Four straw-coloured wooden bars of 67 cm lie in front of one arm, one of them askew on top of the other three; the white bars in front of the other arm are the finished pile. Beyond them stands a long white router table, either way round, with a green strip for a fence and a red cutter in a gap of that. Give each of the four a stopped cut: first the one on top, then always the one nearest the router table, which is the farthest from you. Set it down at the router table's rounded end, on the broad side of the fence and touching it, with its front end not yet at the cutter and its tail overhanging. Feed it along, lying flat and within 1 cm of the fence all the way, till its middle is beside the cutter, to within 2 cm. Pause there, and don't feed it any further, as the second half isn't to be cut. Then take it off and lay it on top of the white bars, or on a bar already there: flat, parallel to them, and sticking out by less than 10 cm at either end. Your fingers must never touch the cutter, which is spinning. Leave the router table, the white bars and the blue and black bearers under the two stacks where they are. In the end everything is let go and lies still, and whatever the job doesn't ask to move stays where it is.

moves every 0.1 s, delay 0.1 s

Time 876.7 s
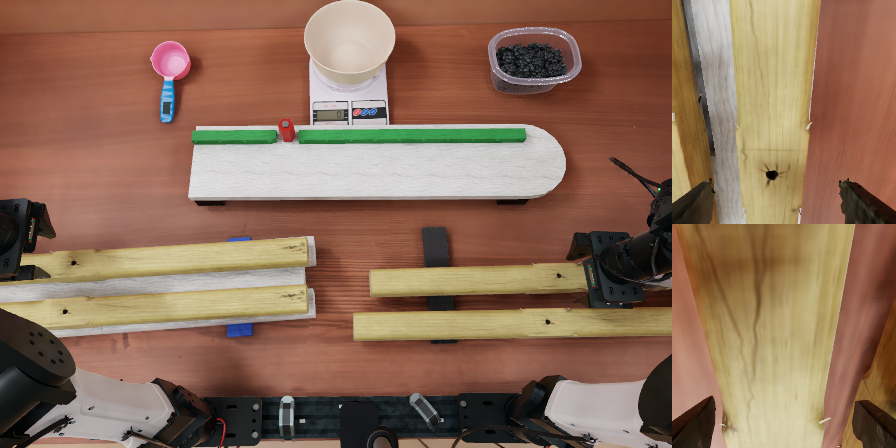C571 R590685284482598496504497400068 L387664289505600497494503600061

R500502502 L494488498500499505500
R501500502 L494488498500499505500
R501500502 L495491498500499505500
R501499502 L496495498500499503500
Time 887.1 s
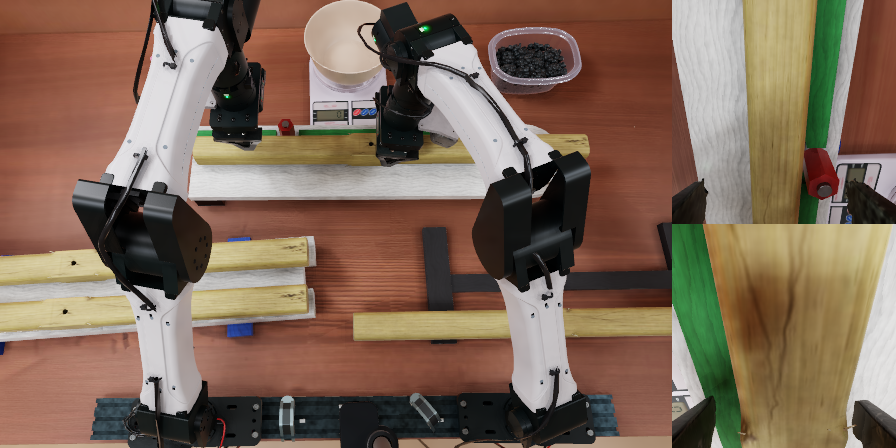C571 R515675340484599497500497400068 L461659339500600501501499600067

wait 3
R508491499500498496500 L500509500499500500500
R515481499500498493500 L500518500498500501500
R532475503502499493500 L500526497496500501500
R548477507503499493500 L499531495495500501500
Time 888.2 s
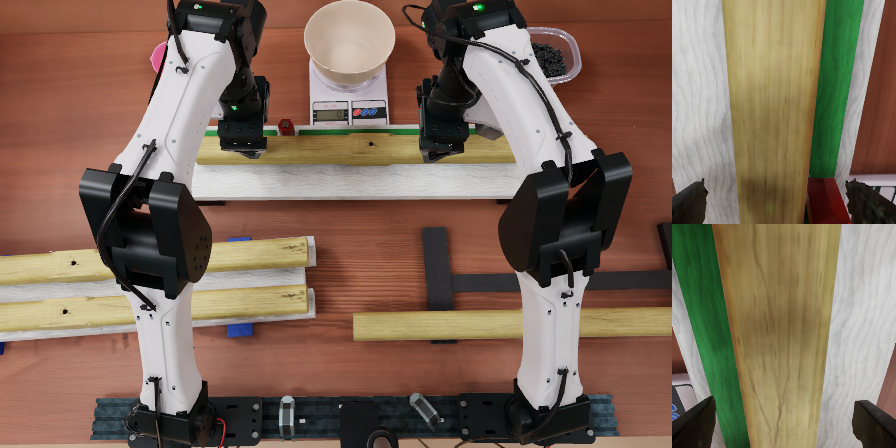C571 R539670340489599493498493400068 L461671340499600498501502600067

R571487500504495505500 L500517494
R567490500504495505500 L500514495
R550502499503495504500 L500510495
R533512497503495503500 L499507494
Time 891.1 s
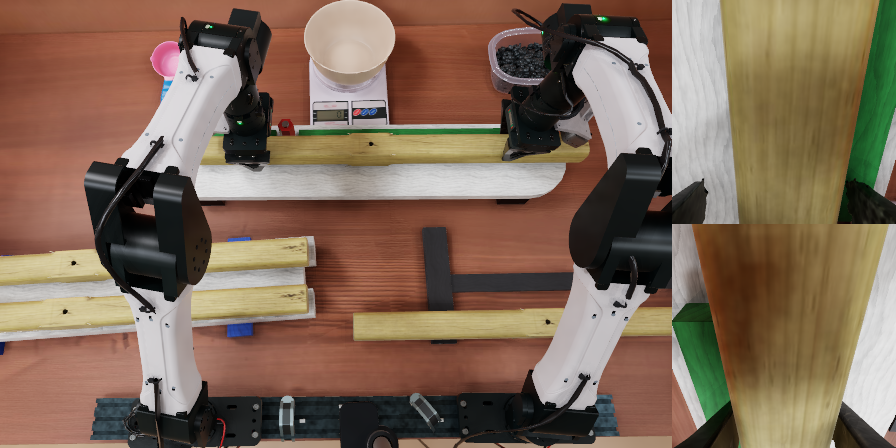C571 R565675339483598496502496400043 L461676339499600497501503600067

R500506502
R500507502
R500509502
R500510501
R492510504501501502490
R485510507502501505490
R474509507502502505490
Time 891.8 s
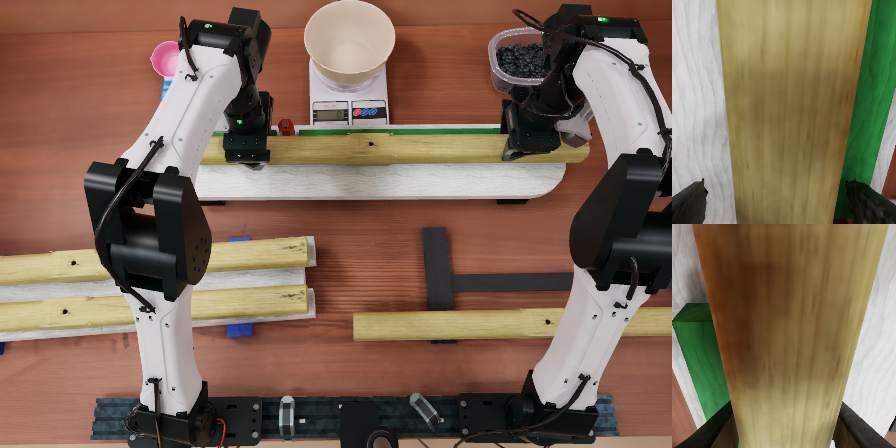C571 R565675339483598496502497400043 L461676339499600497501503600067

R465508507501502506490
R453507507501502506490
R443506506501502506490
R433506505501503507490
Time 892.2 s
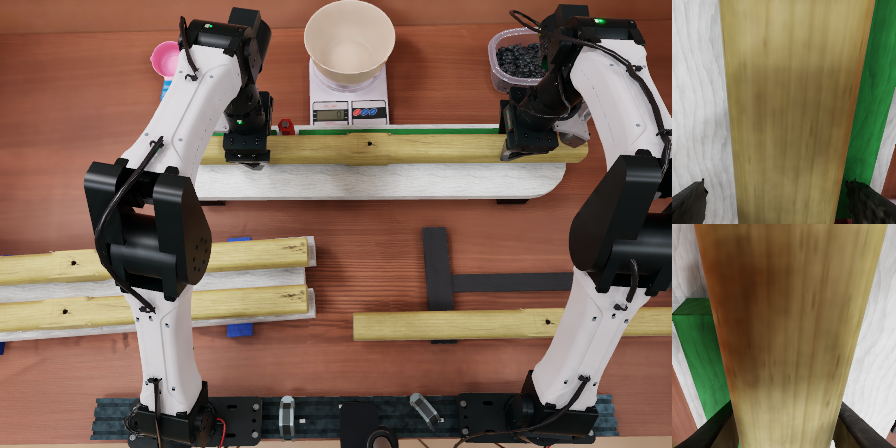C571 R563675339485599497502497400043 L461676339499600497501503600067

R428504505500503508490
R426503504500502509490
R427502504500503510490
R432504504500502511490
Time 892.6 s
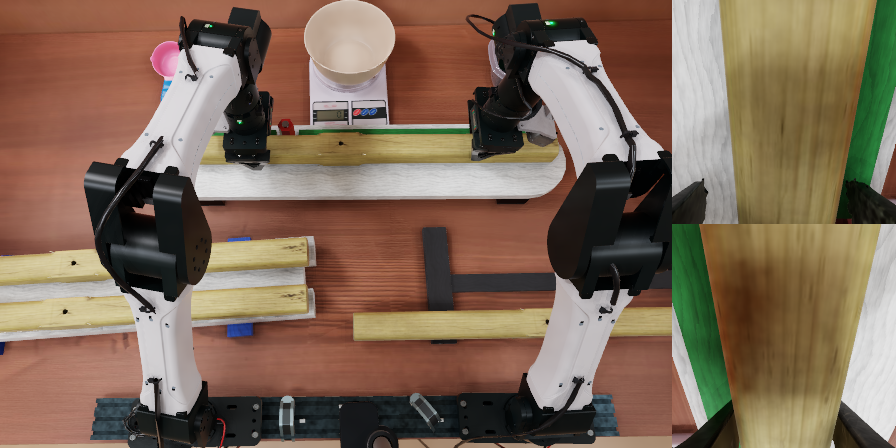C571 R548675339488599498502498400043 L461676339499600497501503600067

R436504504500502511490
R438505503499502510490
R437505503499502510490
R448505504499502510490
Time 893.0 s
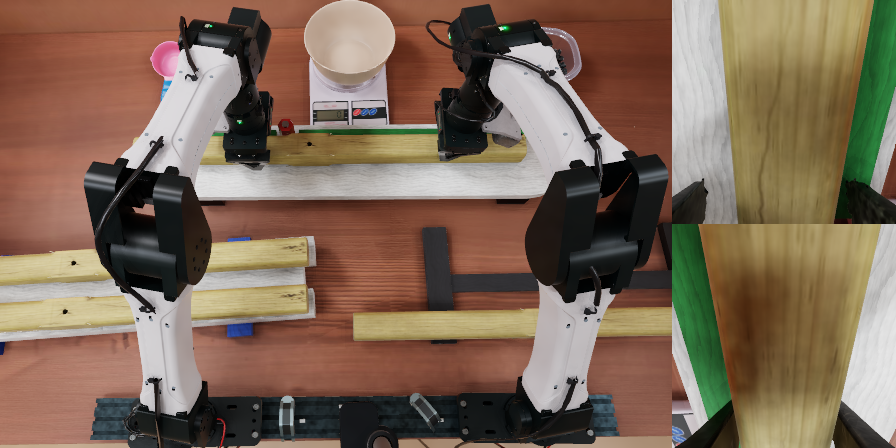C571 R536675339487599499502499400043 L461676339499600497501503600067

R452506503499502510490
R455508503498502509490
R456508503498502509490
R456509503498502509490
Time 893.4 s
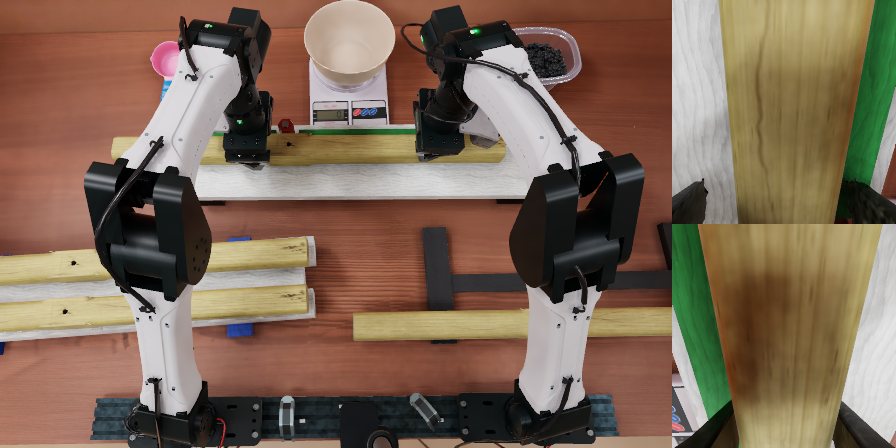C571 R529675339487599500502500400043 L461676339499600497501503600067

R457509503498502509490
R460509503498502508490
R465509503498502508490
R466510503498502508490
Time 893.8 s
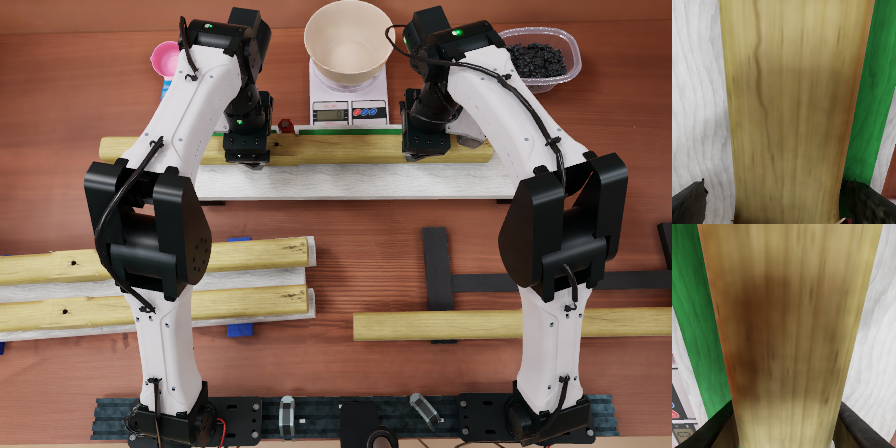C571 R524675339486599500502500400043 L461676339499600497501503600067

R467512503498502508490
R466511503498502508490
R465511503498502508490
R466512503498502508490
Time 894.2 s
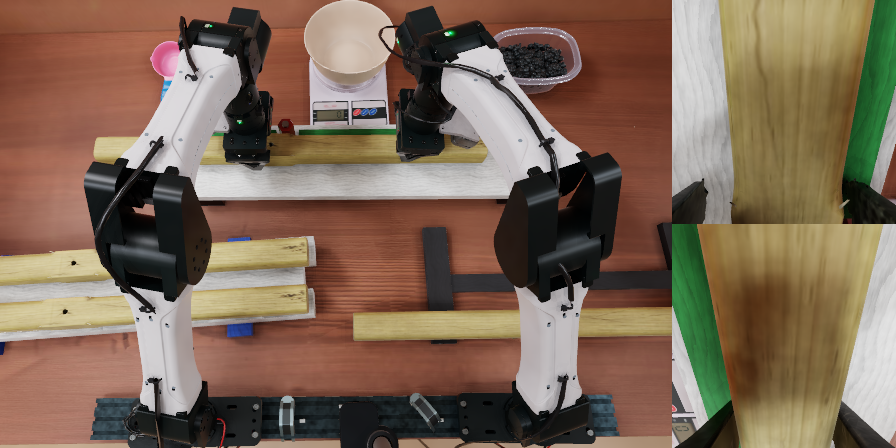C571 R522675339486599500502500400043 L461676339499600497501503600067

R468513503498502508490
R471511503498502508490
R472511503498502508490
R472510503498502508490
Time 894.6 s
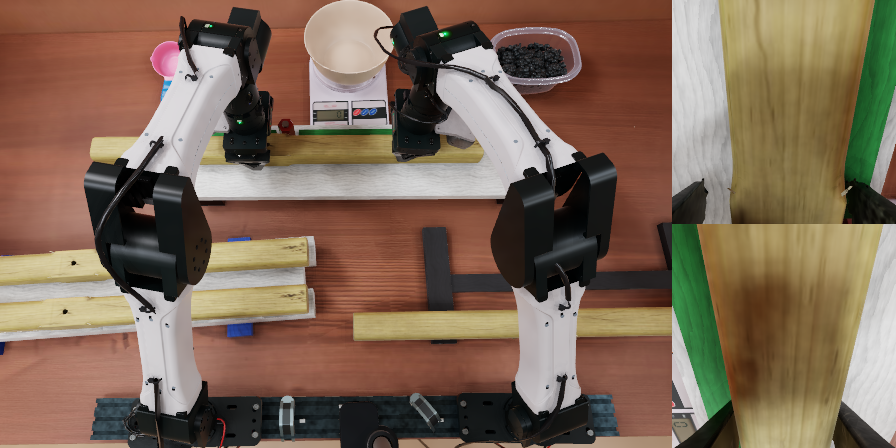C571 R521675339486599500501501400043 L461676339499600497501503600067

R500500500500500500490
hold
R498501500
R496501500
R496501500
R496501500
R496501500
R497501500
R498501500
R498501500
R498501500
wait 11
R499501500500500500526 L500501500500500500460
R499501500500500500526 L500501500500500500460
R500501498499500500518 L500501499499500500478
R503501494497500498500 L500501498499500500483
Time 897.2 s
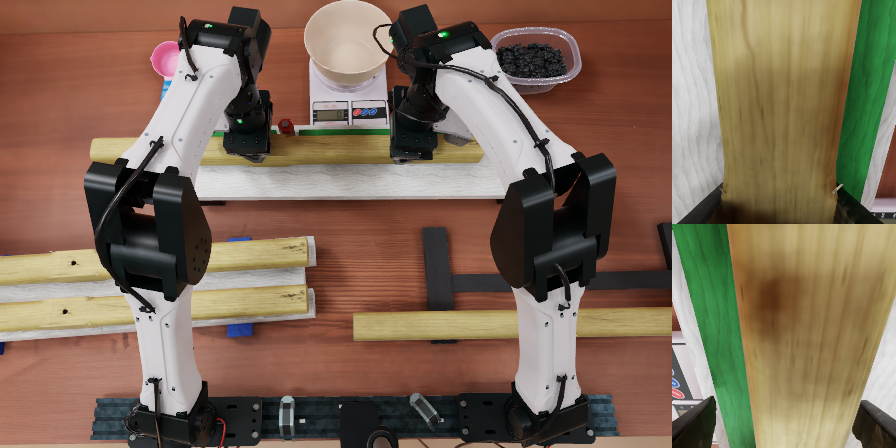C571 R520675341484599503502503400068 L461676339499600498501502600043

R504501495497501498500 L500501499499500500483
R504501497 L500501499499500500483
R503501499
R502501500
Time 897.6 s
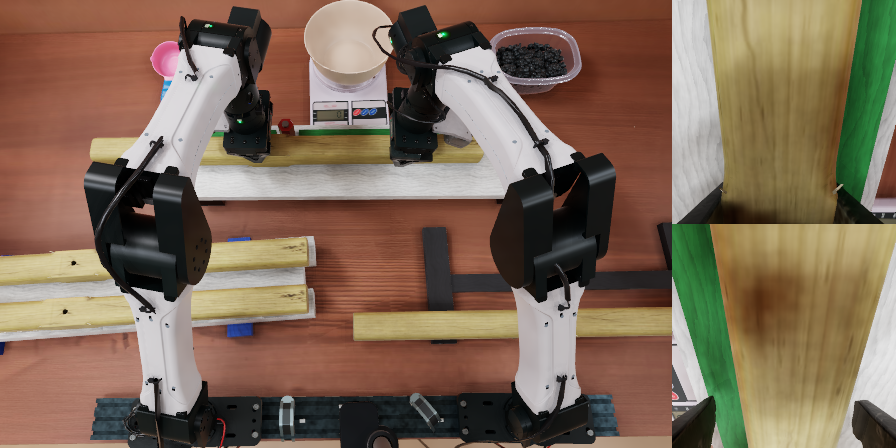C571 R520675340484599501502502400068 L461676339499600497501503600043

R505487500
R508474501
R517462496
R526459489503499501500
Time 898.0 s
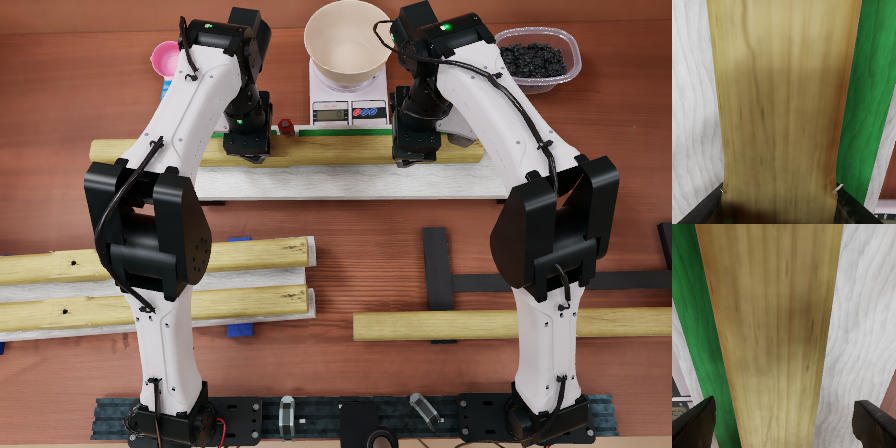C571 R521670337485599498501499400068 L461676339499600497501503600043

R539469472 L500493494
R546478459503499502500 L499486487
R547489451502498501500 L497471484
R546496449501497501500 L496456483501501499490
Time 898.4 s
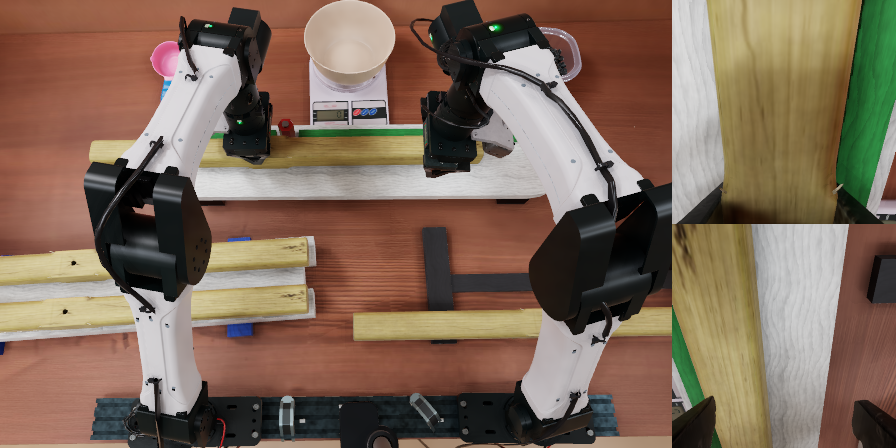C571 R535662325486599499499498400068 L460675336498600494500506600043

R545500449501496501500 L494439489505501497490
R545501449501496501500 L495426500512501495490
R544501449502496502500 L482431491512500495490
R543502449502496502500 L467443477509499495490
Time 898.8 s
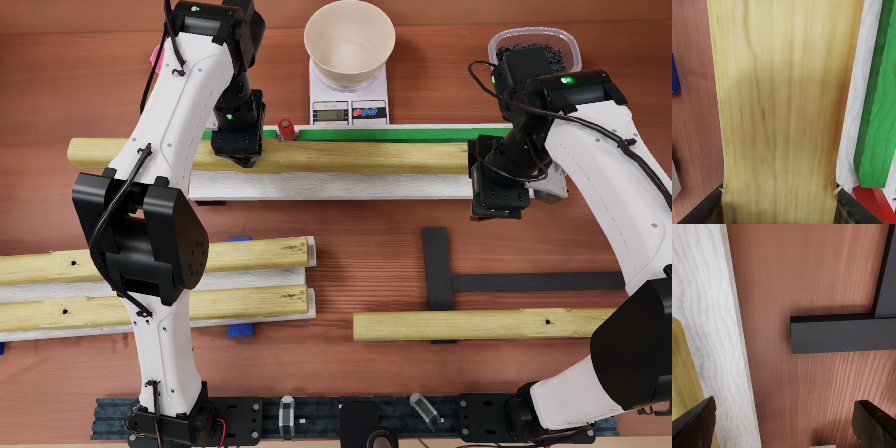C571 R550663306485599497498497400068 L458662332497600493501507600043

R542503449502495501500 L455461462505499496490
R542503449502494501500 L450478452502499497490
R542504448501494501500 L452488450502501497490
R543504447500494501500 L454491452503502497490
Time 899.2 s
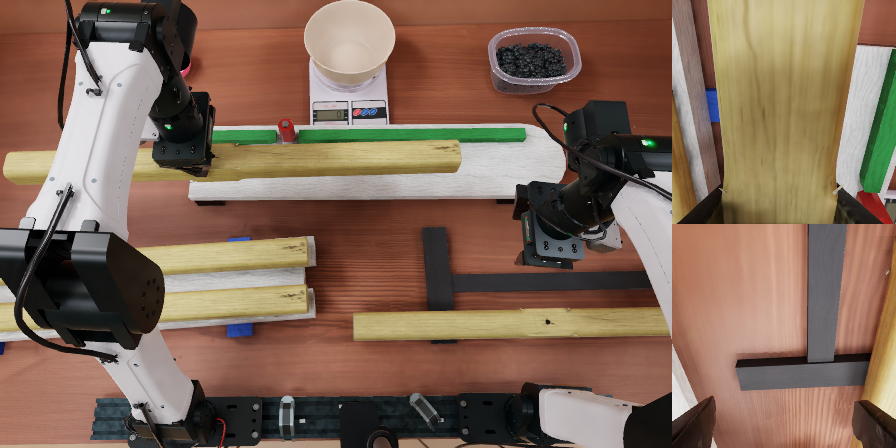C571 R565663290484599499496498400068 L441653318498600494497506600043

R542505447500493501500 L454491451503502497490
R541506447501492501500 L454491451503502498490
R535506454501490501500 L454492452504503498490
R529506460501489500500 L455494452504503498490
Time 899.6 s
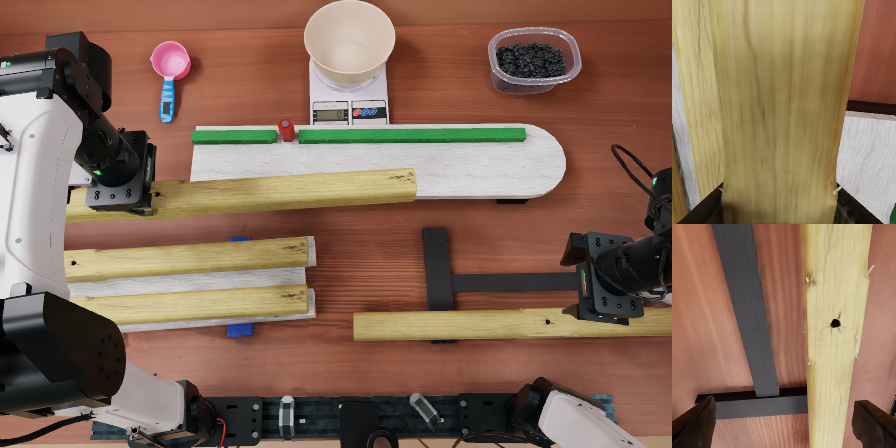C571 R579663273481598499493498400068 L423651302500600494493506600043

R517505476500489500500 L455495452503504498490
R507504486500490499500 L455496452503505498490
R502504493500493500500 L456498452502505499490
R501504493499496500500 L457499452502506499490
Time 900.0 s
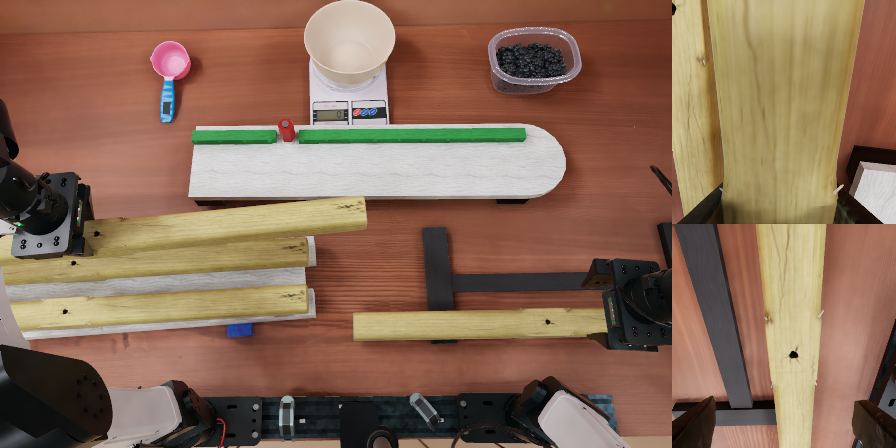C571 R583663268481598499500499400068 L405649287500600496490504599043

R501504494499497500500 L458500453502506499490
R500504494 L459501453502506499490
R500503495 L472512464501507499490
R501501497 L484522476501507499490
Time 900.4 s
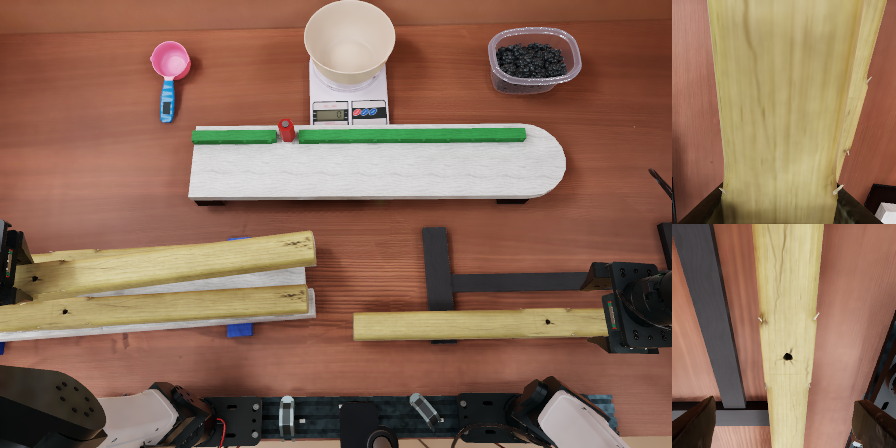C571 R583664267481598498502498400068 L390649272501600496488504599043

L496528488501507498490
L503528494502505498490
L506525496502503498490
L507522497
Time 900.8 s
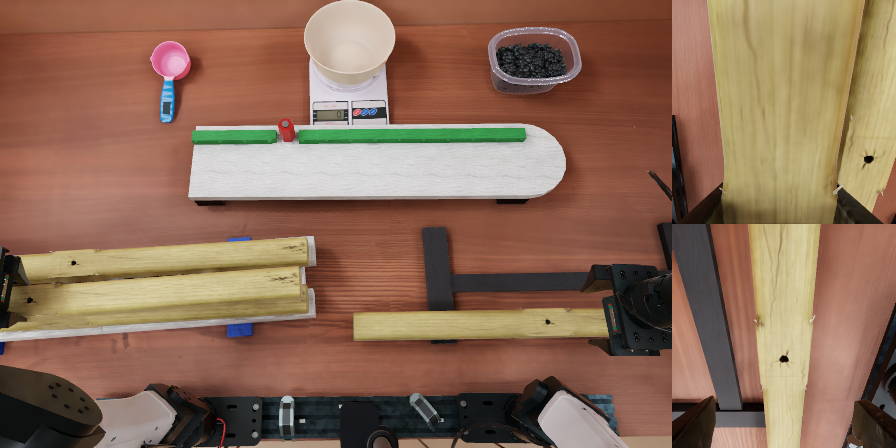C571 R583664266481598498503498400068 L387658270500600496494504600043

L507517497
L506516497
L506515498
L506515498
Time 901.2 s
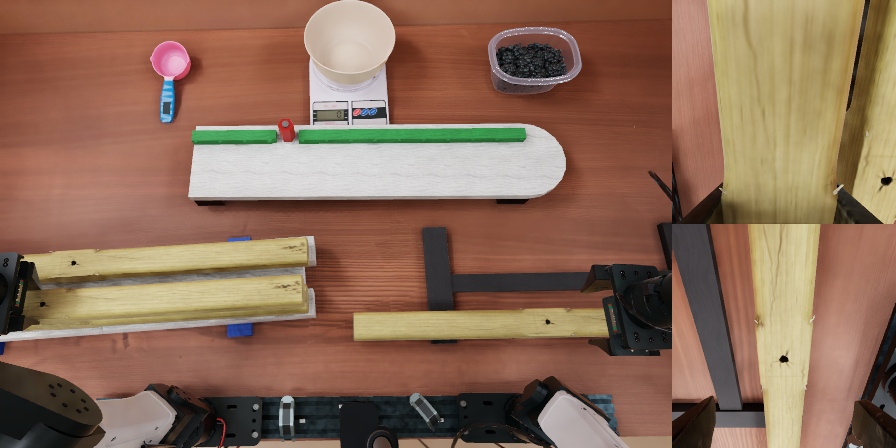C571 R583664266481598498503498400068 L388664270501600496495505600043

L506510497
L506506497
L507505497
L507505497
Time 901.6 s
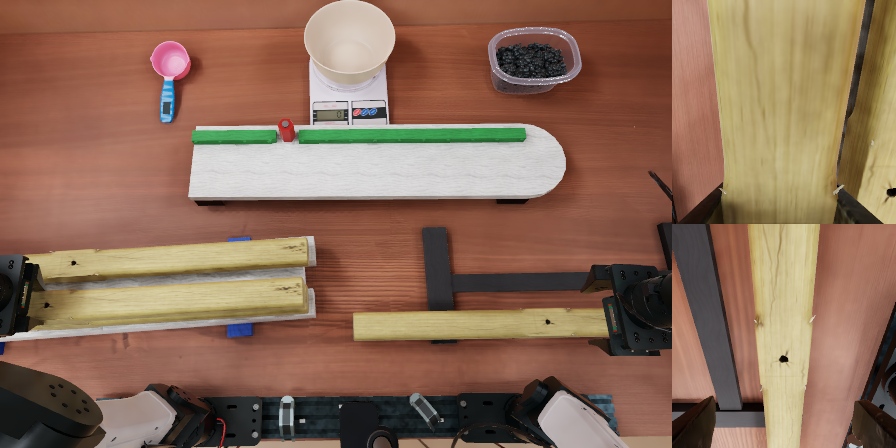C571 R583664266481598498503498400068 L387665270500600496495504600043

L506505497
L506505498
L505505498
L504505498
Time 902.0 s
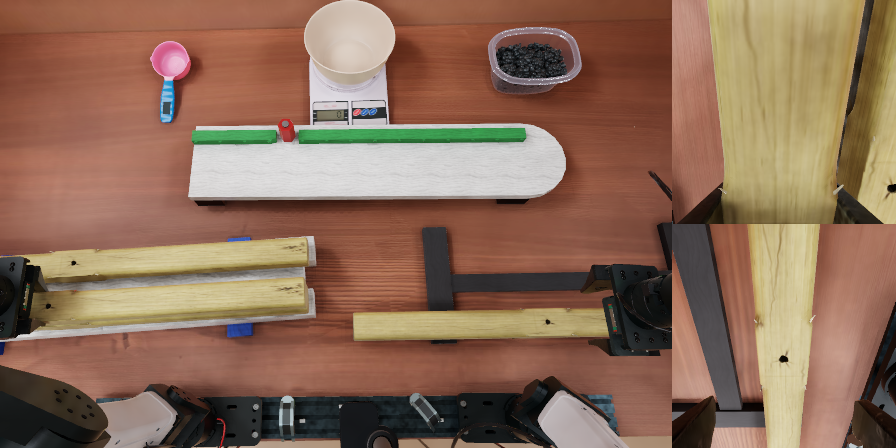C571 R583664266481598498503498400068 L388665269500600498494502600043

L503505499
L503505499
L503505499
R500511500 L502502499499500498519
R500522500 L500500500499500499519
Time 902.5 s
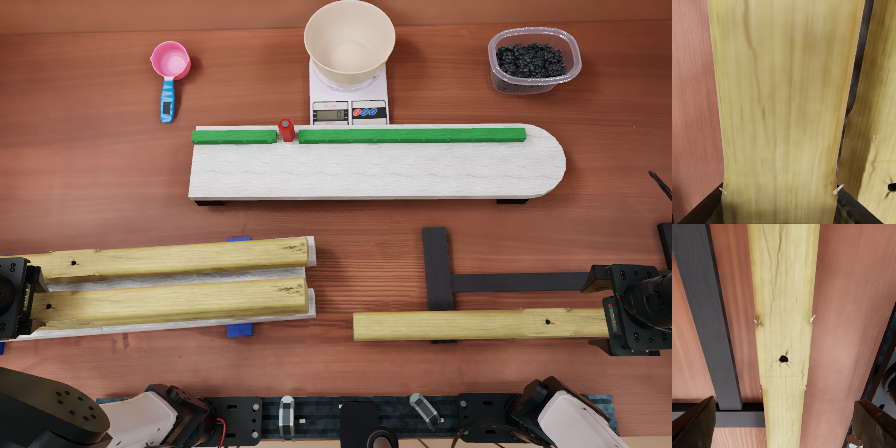C571 R583665266481598497503498400068 L388665269500600499494501600047

R501534500 L498499501499500500515
R501539501500499499500 L496498501
R500538500 L496490501
R499535499 L496482501
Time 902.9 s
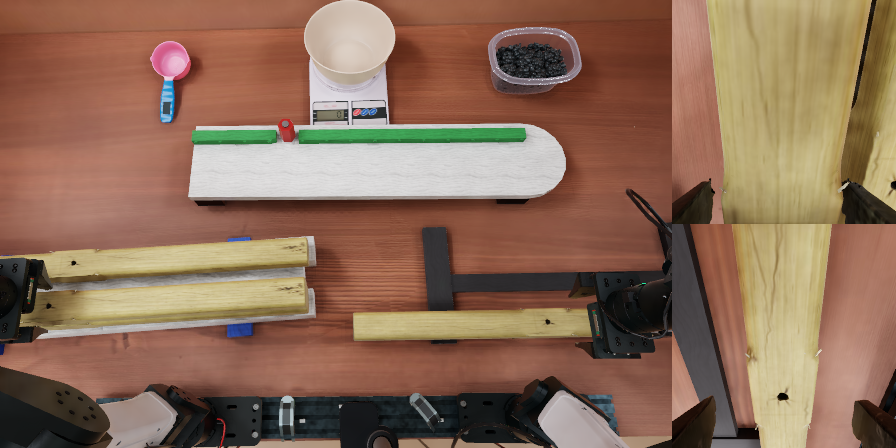C571 R583677266482598499502499400068 L390665269502600498494502600061

R499528500 L493468503
R499524500 L488456507502500505500
R500515500 L487457508502500506500
R500508500 L487463507502500505500
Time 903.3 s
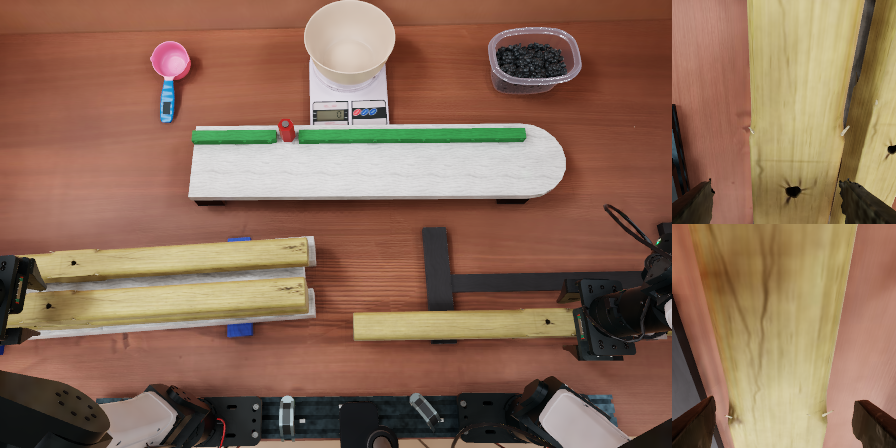C571 R583685265482598498502498400068 L391656268504600497494503600061

R500504501 L489476506501500504500
R501503502 L489486506501500504500
R501503502 L491493505500500503500
R501503502 L491494504
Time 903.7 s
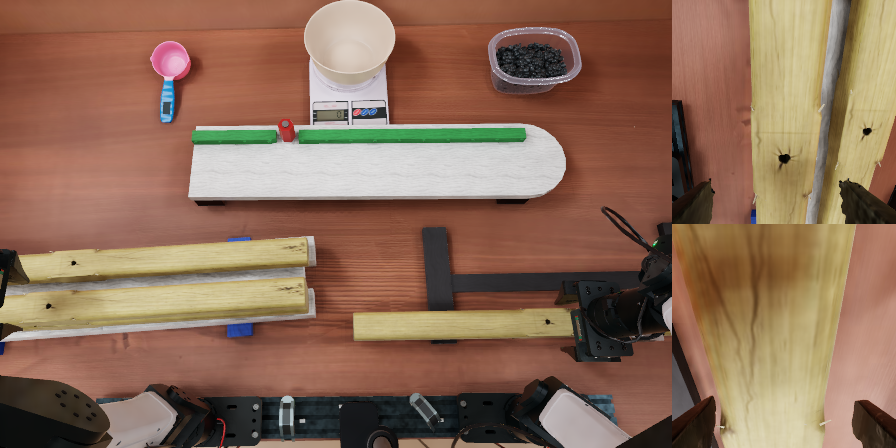C571 R583685265482598498502498400068 L390651269502600498494502600061

R501502501 L491494504
L491494504
L493496504
L496499502
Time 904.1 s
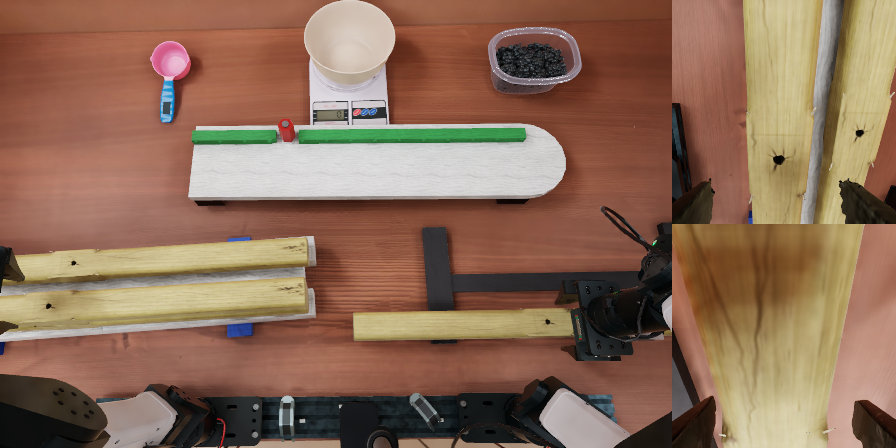C571 R583685266482598497503497400068 L388650270501600499494501600061

L498500500
hold
hold
hold
hold
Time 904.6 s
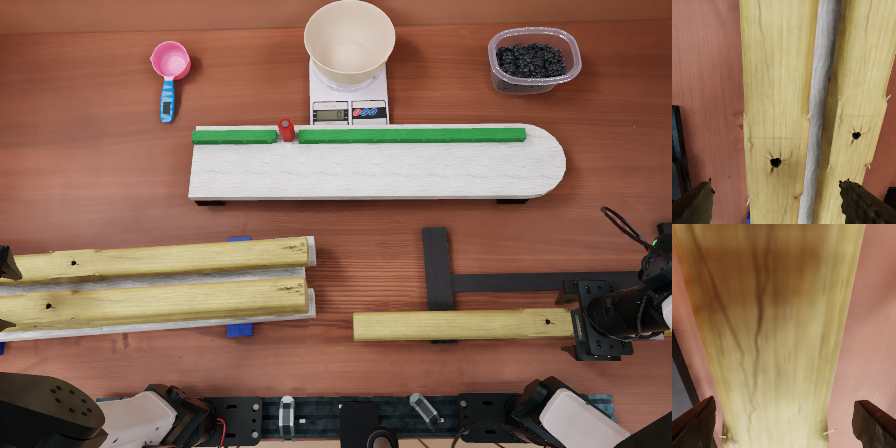C571 R583685266482598497503497400068 L388650270501600499494502600061

hold
hold
hold
R500500501500500500460 L510501510500500500507
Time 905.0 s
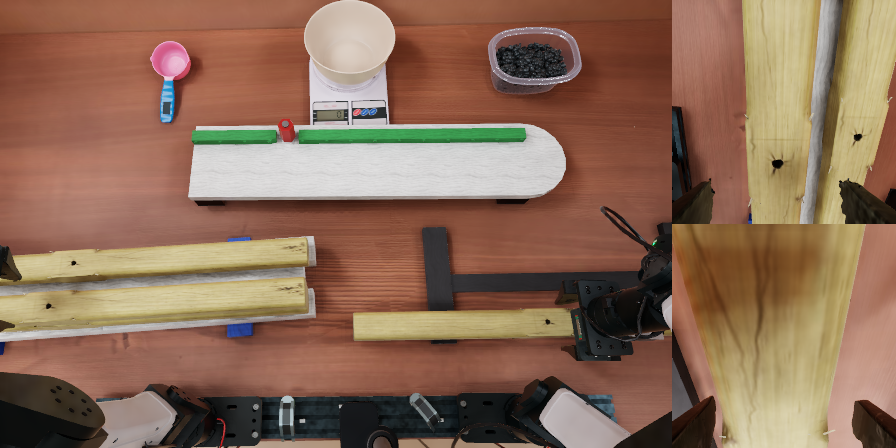C571 R583685266482598497503497400068 L388650269500600498494502600061

R500500501500500500460 L520502520500501500507
R500500500500500500478 L532504530
R499500498499500501483 L539506534
R499500498499500501483 L543507535500497499500
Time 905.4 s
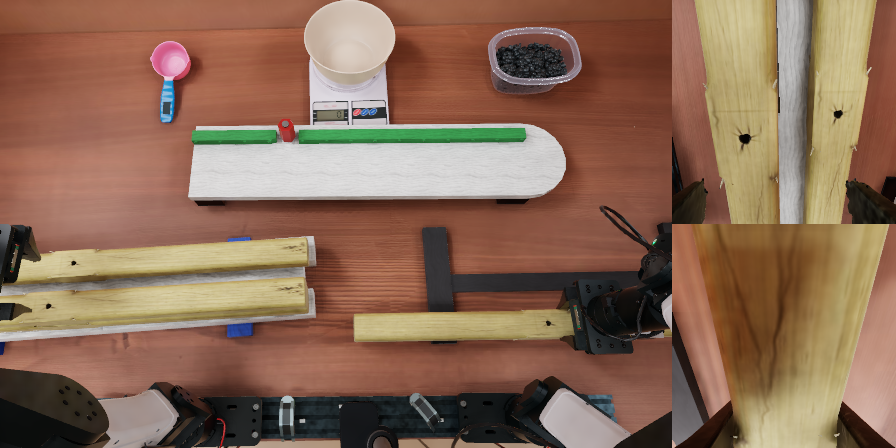C571 R583686266482598498503498400043 L396650279500600498500502600068

R499500499499500501483 L543509534500495499500
R499486500 L543511534499495499500
R500472500 L543512534499494498500
R501453502 L542512535499494498500
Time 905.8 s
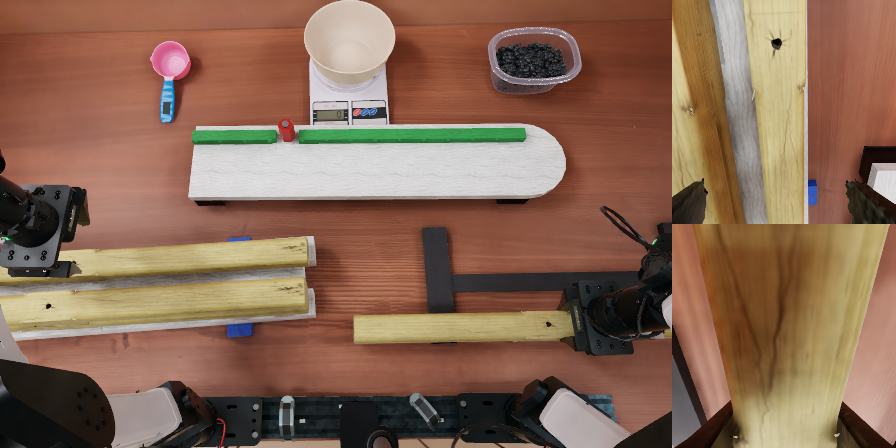C571 R582684263480598491504492400043 L411652291499600497502503600068

R506439513507501497490 L541508537500494499500
R507440533510501495490 L541505540501495500500
R505446547510501495490 L541505540501495500500
R499465562508502497490 L540506540501495499500
